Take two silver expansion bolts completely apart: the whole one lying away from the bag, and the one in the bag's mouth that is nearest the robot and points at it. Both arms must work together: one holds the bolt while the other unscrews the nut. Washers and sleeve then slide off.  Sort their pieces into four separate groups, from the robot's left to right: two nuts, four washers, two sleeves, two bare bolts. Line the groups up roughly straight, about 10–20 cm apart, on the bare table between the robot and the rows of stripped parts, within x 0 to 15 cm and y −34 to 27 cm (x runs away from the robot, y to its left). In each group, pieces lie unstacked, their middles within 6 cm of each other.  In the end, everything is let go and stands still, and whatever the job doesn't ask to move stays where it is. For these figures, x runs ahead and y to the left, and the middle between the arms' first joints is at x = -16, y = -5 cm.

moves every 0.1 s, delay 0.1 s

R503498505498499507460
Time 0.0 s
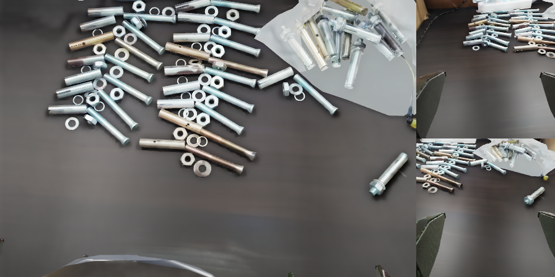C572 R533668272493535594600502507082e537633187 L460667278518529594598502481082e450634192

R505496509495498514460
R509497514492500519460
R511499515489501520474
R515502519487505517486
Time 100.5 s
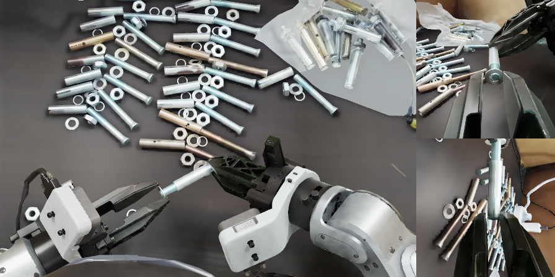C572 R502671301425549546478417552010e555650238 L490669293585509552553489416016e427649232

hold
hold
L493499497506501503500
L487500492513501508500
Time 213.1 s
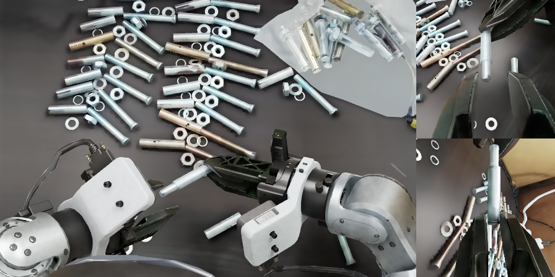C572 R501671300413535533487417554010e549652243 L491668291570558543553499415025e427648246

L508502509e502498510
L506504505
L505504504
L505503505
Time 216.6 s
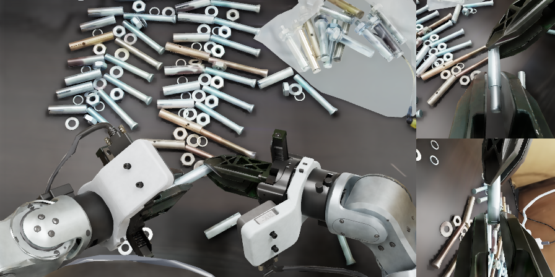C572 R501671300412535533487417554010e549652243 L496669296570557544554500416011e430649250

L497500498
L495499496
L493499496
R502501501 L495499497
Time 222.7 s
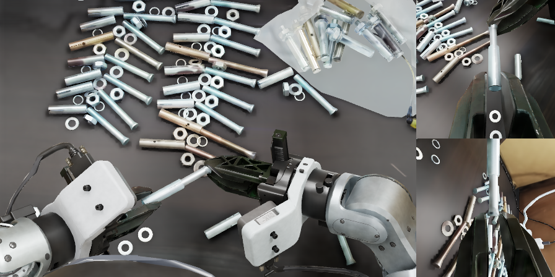C572 R501671300413536533486417554010e549652243 L488668291570556544554499416011e422643242

R499499500500500501492
R499499500500500501491
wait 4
L494499497
L489497493
L490497494
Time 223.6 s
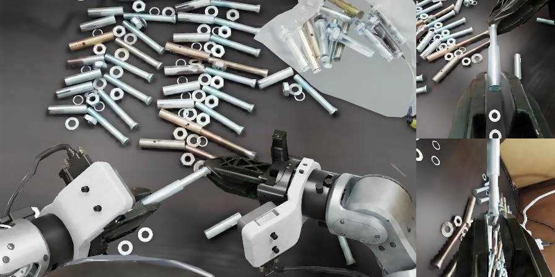C572 R501671300412535532486417554010e549652243 L487668290570556544554499416010e421642241

L491496495
L491496495
L491496494
L495497497e493488497
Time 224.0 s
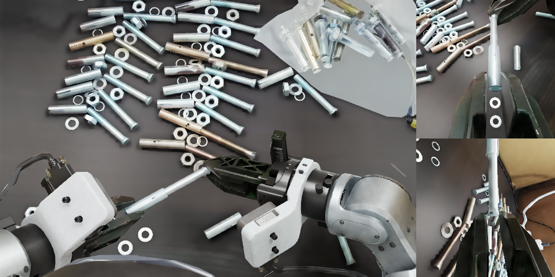C572 R501671300412535533487417554010e549652243 L483667288569556545554500416010e419638237

L496497497e494487498
L496497496
L495497495
L495495496
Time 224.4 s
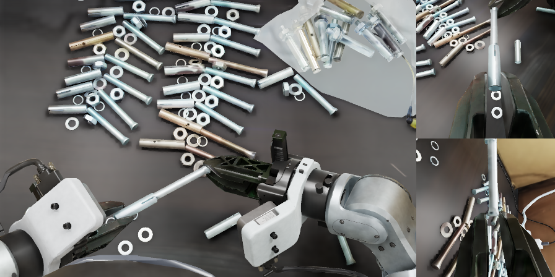C572 R501671300412535533487417554010e549652243 L480667286568558545555501416010e417634235

L498493497
L501492499501501497490
L503493500501501497490
L503494501
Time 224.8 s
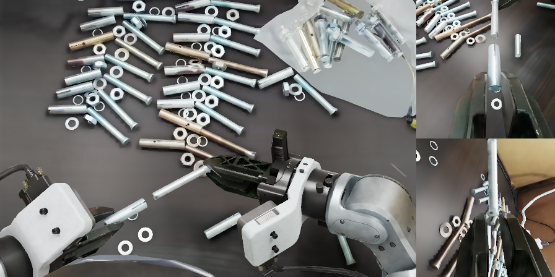C572 R501671300412535533488417554010e549652243 L478667285568558545555500416010e416633233

L504495500
L504496500
L503496499
L503497499
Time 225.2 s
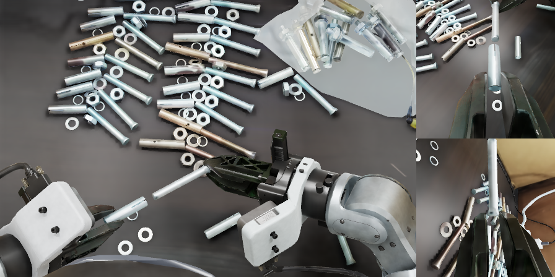C572 R501671300412535533487417554010e549652243 L479666286569557545555500416010e416632233

L502498499
hold
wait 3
R503502498492502499492
R506504496484504499492
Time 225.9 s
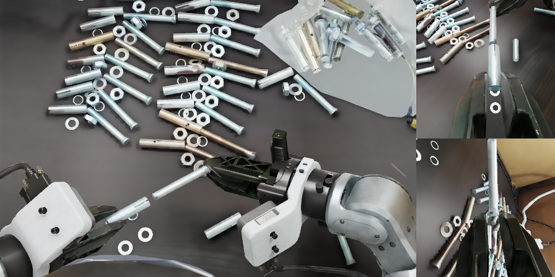C572 R501671300413536533486417555010e549652243 L479666285570556545554499416010e416633233

R507502494479507500492 L505504499
R508503493478507500492 L510508498501501499490
R508503492478508500492 L513512497501501499490
R509503492477508500492 L513514497501501499490
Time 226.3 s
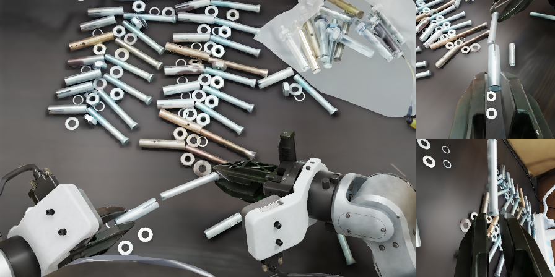C572 R504673298416545530489432573010e549653240 L482666285571554544553498415010e417635234

R509504491477509500492 L512514498501500499490e505510504
R510503492478509500492 L512515497502501499490e505509504
R511504492478510499492 L513515497
R511504491478510499492 L513515497502501499490
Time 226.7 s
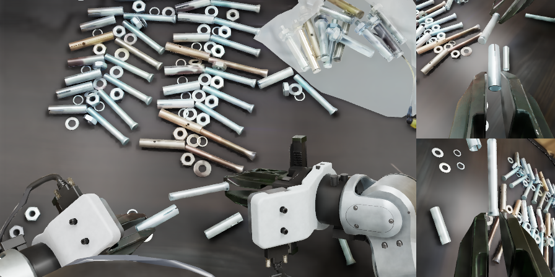C572 R507674296419553524496454589010e550653238 L487670284573552544552498415010e419639235

R512505490478512499492e511495494 L514514496
R512505490479512500492e514493495 L513515496501501499490
R512507488479512500492 L514513497502501499490
R509506488480513501492 L513514497
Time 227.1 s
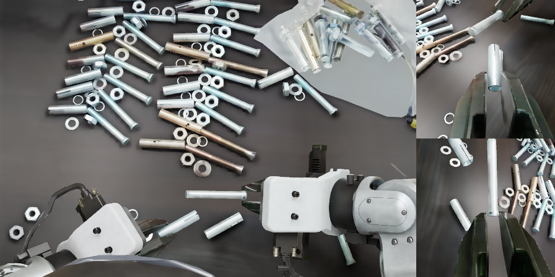C572 R511676293423560521508477597010e553652236 L492674283575549544552498414010e422644235

R512507488480514499492 L514513496502501499490
R514507488481516498492e512493493 L514513496
R517508488483517498492e514492491 L514514496502501499490
R516509486483518498492 L514513496502501499490
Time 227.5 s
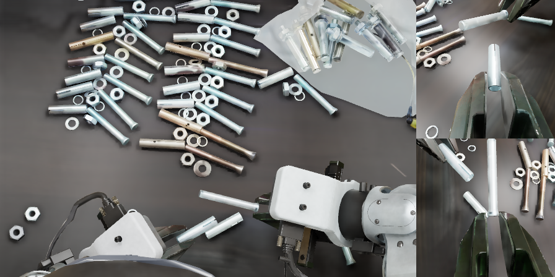C572 R515678289427566520524498597010e555651234 L497678283577546545551498414010e426648235

R513508486485519499492 L514513496502502498490
R517508487487520497492 L515513496502502498490
R520508487490522495492 L513512496502502499490
R521508488492523494492 L512512495502502499490
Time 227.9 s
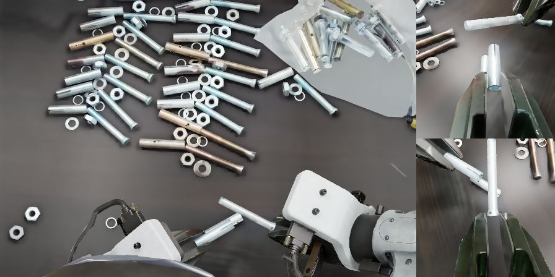C572 R520680285433571523545514588010e557650230 L502682282578543546551498414010e429651235

R521508488495523493492 L510511495
R521507489498523493492 L511511496502502499490
R521507489500523492492 L511510496502502499490
R521506490502523491492 L511510495501502498490
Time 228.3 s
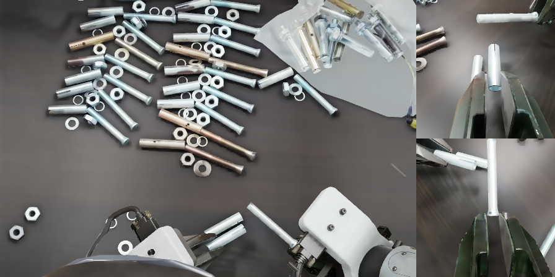C572 R526683280445576534567515573010e554651222 L505685282579541546551499414010e432654234

R521506490504523490492 L508509495
R520506490505522490492 L505507496
R514504494503514492492 L503504497
R512504495503513493492 L503504497501502500490
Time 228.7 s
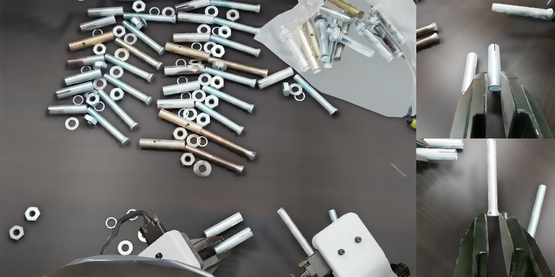C572 R531685277463579549584506553010e549652213 L507688281580540546550498414010e434655234

R510506494502512493492 L503504497
R509506492502512494492 L503504497
R506506495500509495492 L503503497
R503508497497508498492 L503502497501502499490
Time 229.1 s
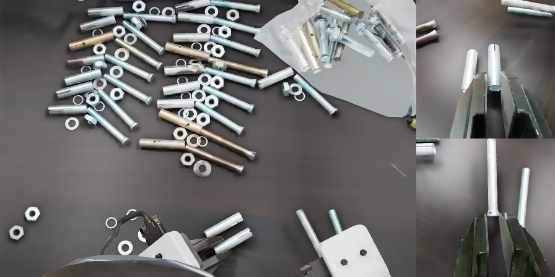C572 R534687276476579556591500541010e544652210 L507689282580539546550499413010e435655234

R502510496494507500492 L503502497
R502512494493507501492 L503503496
R502511493493506500492 L503502496
R501508494495504500492 L503502496
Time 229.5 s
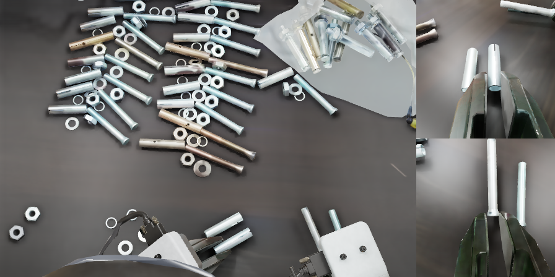C572 R535689276480581554594501534010e542653211 L507690282580538546550499413010e435655234

R501505495497502499492 L503501496
R500504495 L503501496
R500503495 L503500496
R500503495 L503500496
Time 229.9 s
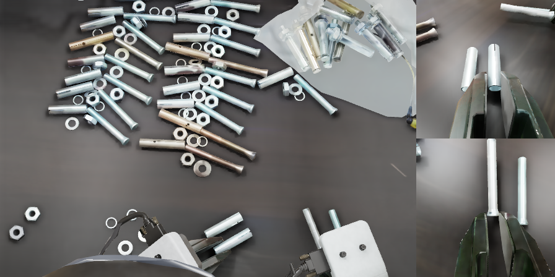C572 R535690276481582553595502531010e541654212 L507690282580538546550499413010e435655234

R500502496 L503500497
R500501498 L502500499
hold
hold
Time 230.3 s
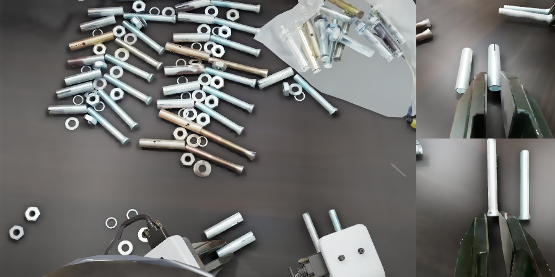C572 R535691275481583552595502531010e541654211 L508690281581538545549499413010e435656234

hold
hold
R500500500500500500514 L500500500500500500514
R500500500500500500514 L500500500500500500509
R500500500500500500511 L500500500500500500507
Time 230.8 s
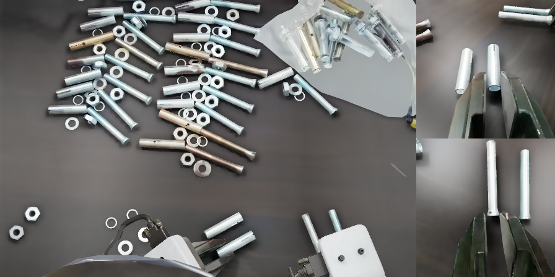C572 R535691275482583552595502531016e541654211 L508690281581538545549499413015e435656234

hold
hold
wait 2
R505484500502500501500 L492484499500497500500
R509467499505499502500 L485468497500495500500
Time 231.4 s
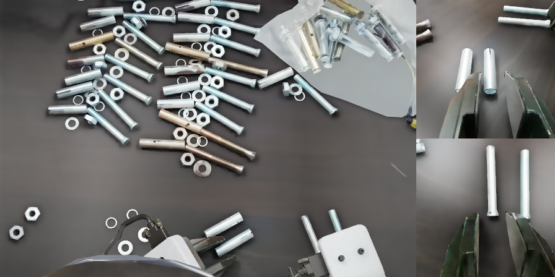C572 R535690275481583552595502531022e541653211 L507690281581538545549499413019e434655234

R518466501511497503500 L473464500501489499500
R523474503516496505500 L467470503501484498500
R518486505513496504500 L474481505502486498500
R502487516507495501500 L477482506503487498500
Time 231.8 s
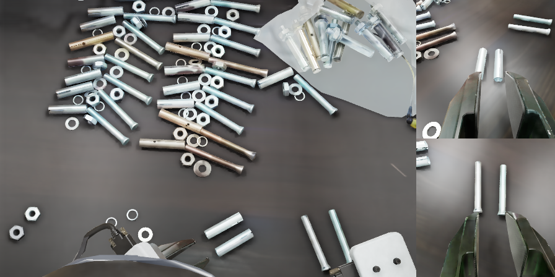C572 R540681275476576561594502534022e543652208 L498681279575540554559500419019e428650228

R485487524501494499500 L475483506503487498500
R477489524497494499500e515511544 L471485503501486498500
R485496511496497500500e506507528 L470482504502485498500
R495502501496500500500 L471482505502485498500
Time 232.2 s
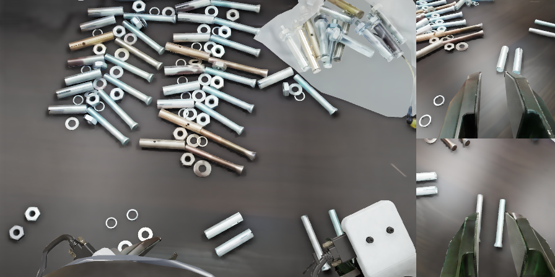C572 R536676283471573562591501541022e546654216 L490677279566538565570500429019e425644222

R501503498 L472483504502487498500
L482488505502491498500
L485490504502493499500
L486491503501493499500
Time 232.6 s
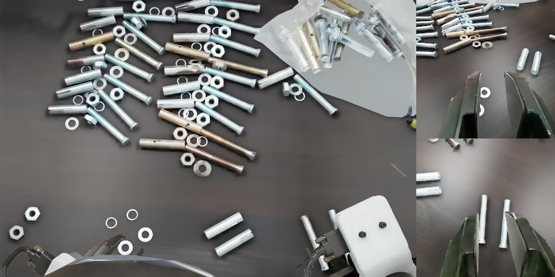C572 R535677283471575560591502541022e546654218 L482673280557536574579500439019e422639218

Re493503500 L485492501500493499500
Re491503500 L488493502501494499500
L490493502501495499500
L490494501501495499500
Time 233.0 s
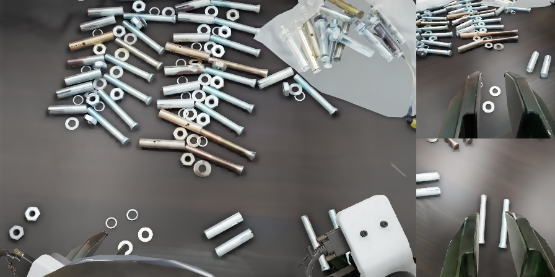C572 R536677283472575560592502540022e545655218 L477671280552535578583500445019e422636216

L490495500500495499500
L490495500500495500500e495491501
L492496501500497500500e495492503
Re492502500 L496497500
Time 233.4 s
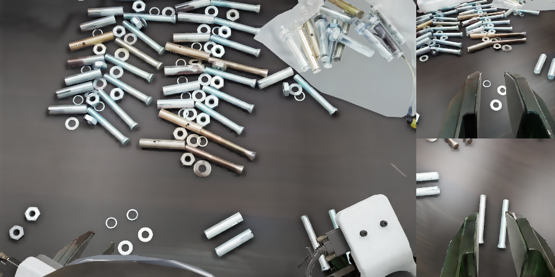C572 R535677283472575560591502541022e544655218 L474670281548535581586501449019e421634215

Re492502500 L498499499
L498500499
hold
hold
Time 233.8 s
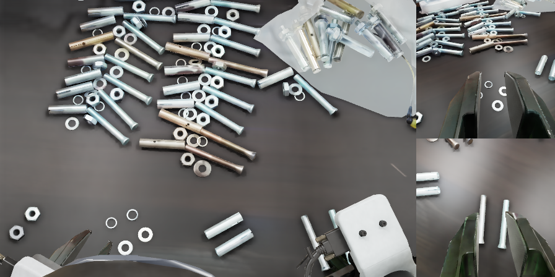C572 R535677283472575560591502541022e543656218 L474669281547534581586501449019e421634215

hold
hold
hold
hold
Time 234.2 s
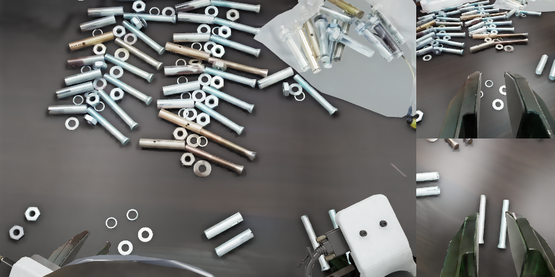C572 R535677283472575560591502541022e543656218 L474669281547535581586500450019e420633215

hold
hold
hold
hold
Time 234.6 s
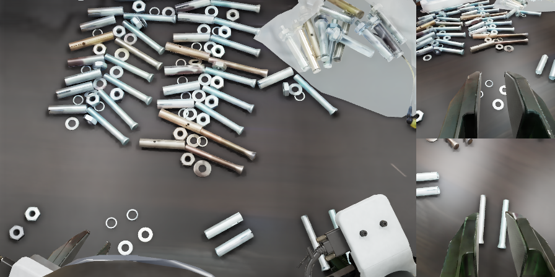C572 R535677283472575560591502541022e542656218 L474669280547535581586500450019e420633215

hold
hold
hold
hold
